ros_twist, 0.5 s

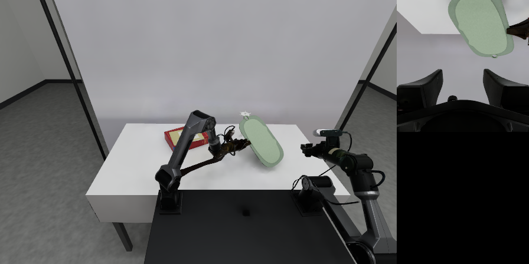R 109 -295 324, 89 4 -46, -4 100 1, 59. L 339 -102 157, 49 -86 -15, 42 39 -82, 5. Camera -506 172 833, 81 1 -58, 2 -100 0

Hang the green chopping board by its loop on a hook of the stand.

right_twist: {linear: {x: 0.000, y: 0.000, z: 0.000}, angular: {x: 0.00, y: 0.00, z: 0.00}}
right_gripper: {position: 0.060}
left_twist: {linear: {x: 0.055, y: -0.049, z: -0.001}, angular: {x: 0.00, y: -0.01, z: 0.00}}
left_gripper: {position: 0.000}
